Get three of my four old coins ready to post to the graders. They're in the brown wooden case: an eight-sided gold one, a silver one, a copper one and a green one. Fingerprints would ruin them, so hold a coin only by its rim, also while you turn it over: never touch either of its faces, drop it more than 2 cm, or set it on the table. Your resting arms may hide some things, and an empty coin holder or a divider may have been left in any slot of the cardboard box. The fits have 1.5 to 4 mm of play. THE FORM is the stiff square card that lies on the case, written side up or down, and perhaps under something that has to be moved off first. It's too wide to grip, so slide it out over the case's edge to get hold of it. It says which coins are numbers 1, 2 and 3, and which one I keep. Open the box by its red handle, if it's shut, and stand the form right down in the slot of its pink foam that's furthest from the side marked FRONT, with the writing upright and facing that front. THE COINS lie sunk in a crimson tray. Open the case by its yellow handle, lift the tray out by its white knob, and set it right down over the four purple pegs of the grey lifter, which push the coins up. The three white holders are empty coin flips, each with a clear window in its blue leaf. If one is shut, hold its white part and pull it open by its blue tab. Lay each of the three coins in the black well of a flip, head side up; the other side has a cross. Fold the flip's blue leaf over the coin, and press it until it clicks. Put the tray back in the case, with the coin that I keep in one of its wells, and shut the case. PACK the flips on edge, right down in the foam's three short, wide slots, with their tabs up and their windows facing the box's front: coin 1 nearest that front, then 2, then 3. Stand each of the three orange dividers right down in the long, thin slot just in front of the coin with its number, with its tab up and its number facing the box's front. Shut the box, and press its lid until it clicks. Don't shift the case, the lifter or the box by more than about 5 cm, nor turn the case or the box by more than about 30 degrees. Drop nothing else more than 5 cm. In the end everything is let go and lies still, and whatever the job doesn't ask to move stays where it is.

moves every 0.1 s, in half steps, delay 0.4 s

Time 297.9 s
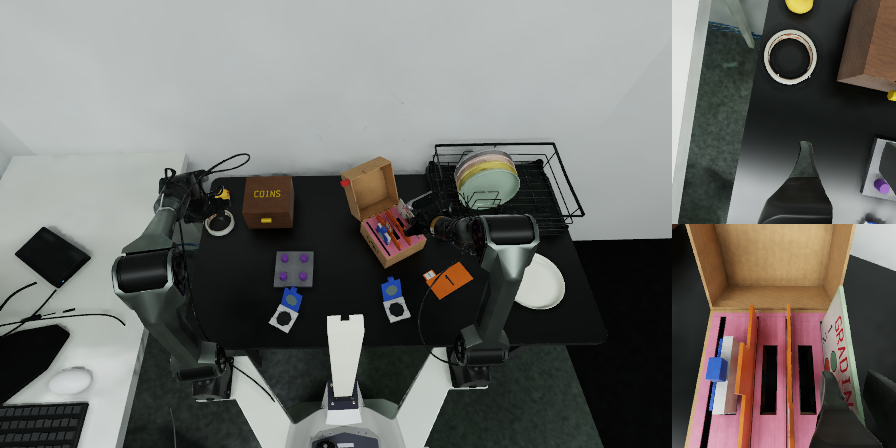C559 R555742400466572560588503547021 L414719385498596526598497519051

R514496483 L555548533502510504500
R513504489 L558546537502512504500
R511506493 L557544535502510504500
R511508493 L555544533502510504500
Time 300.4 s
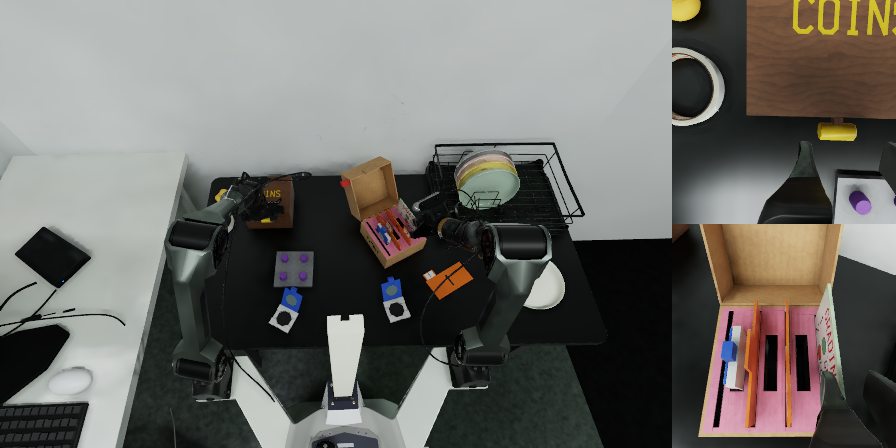C559 R558737395466572560588503547021 L444744400499597525600501502051

hold
L498508502
L498518504
L499526506
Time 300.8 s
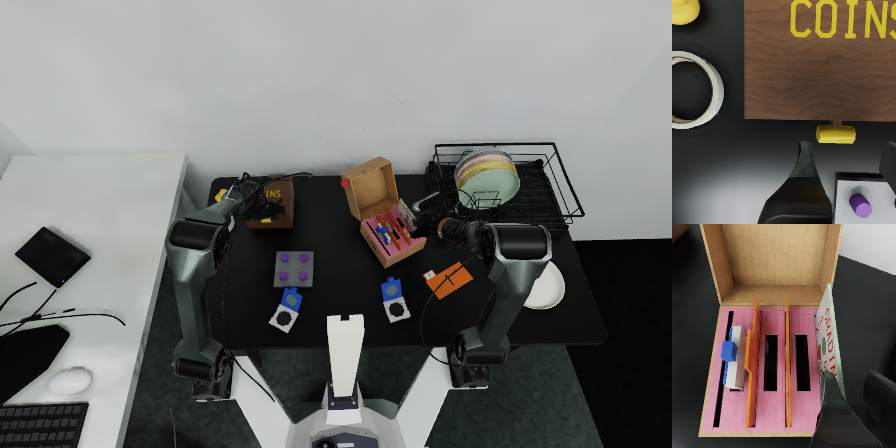C559 R558737395466572560588502547021 L444744400499597526600501501051

L497526506
L497522506
L497516506
L495514507
L495514507
L495514507
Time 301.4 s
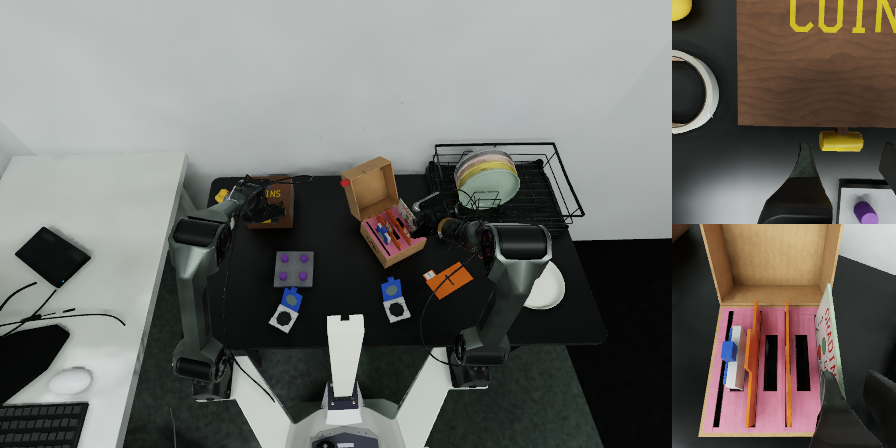C559 R558737395466572560588503547021 L444749401499597526600501501051

L495512507
L494508505
L494504505
L494500503
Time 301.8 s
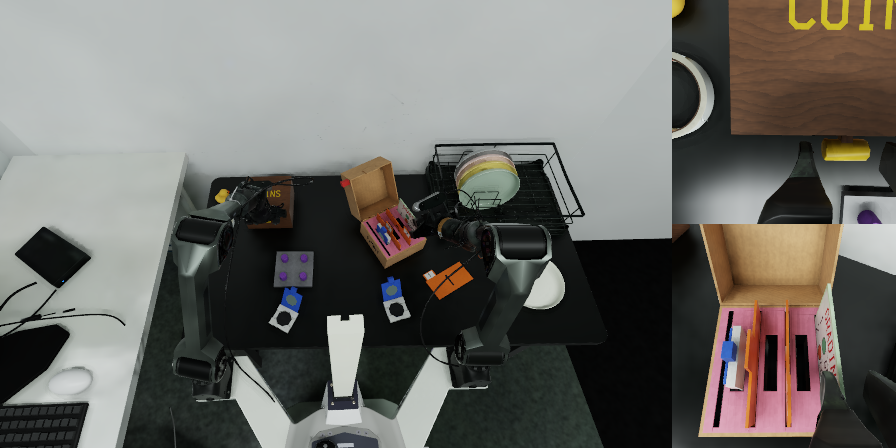C559 R558737395466572560588503547021 L444751402499597526600501501051

L496500502500498500495
L494500501500498500495
L494500501498498500490
L496500500498498500490
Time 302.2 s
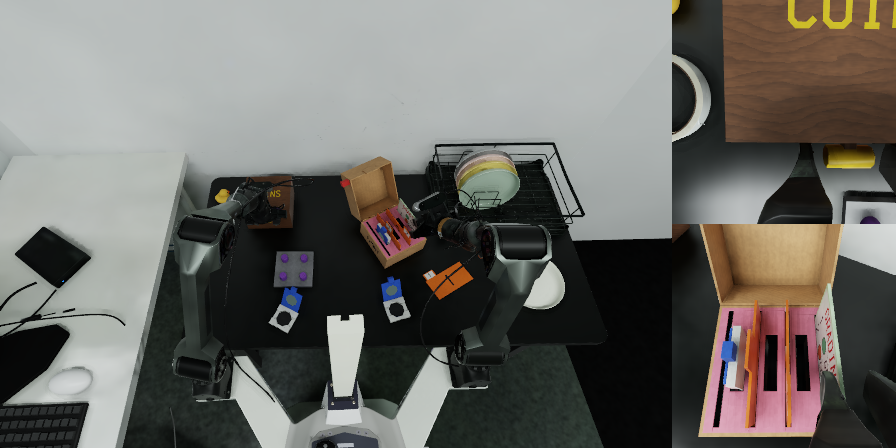C559 R558737395466572560588502547021 L445752402499597526600501500051

L496500498498498500490
L496500496498500500490
L496502496498500500490
L498502496498500500490
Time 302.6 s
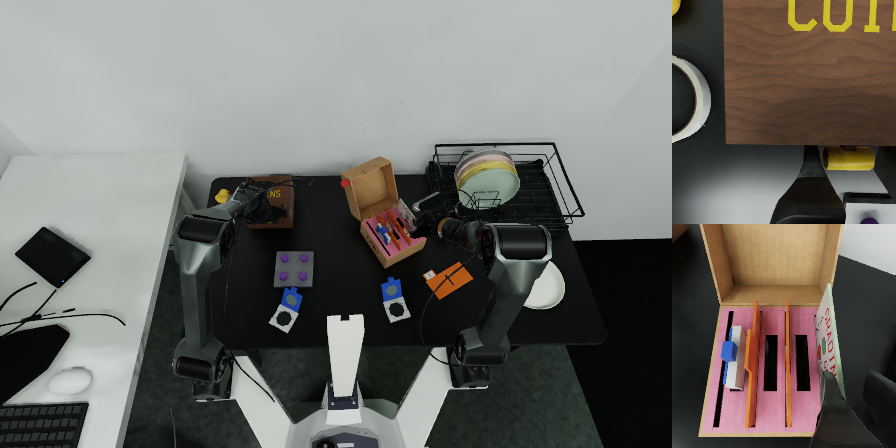C559 R558737395466572560588502547021 L445752403499596526600501501039

L498502496498500500490
L498502496498500500495
L498502496498500502495
L498500498500500502495
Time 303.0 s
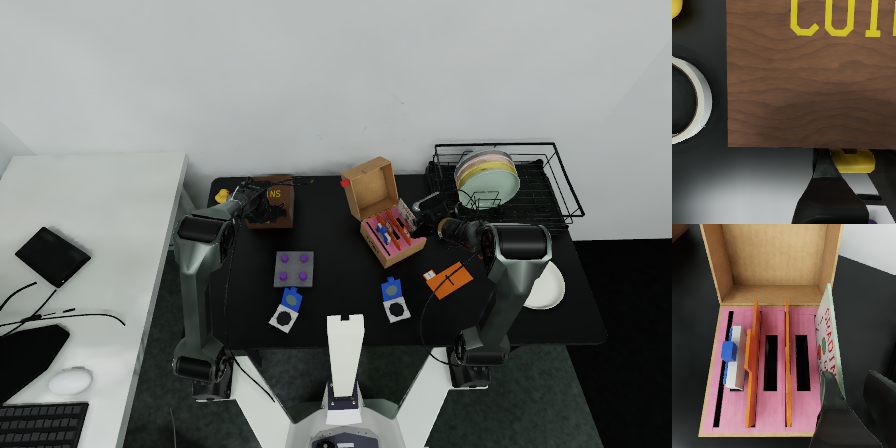C559 R558737395466572560588502547021 L444752403499596526600501501030

L498500498500500500505
hold
hold
L500494498
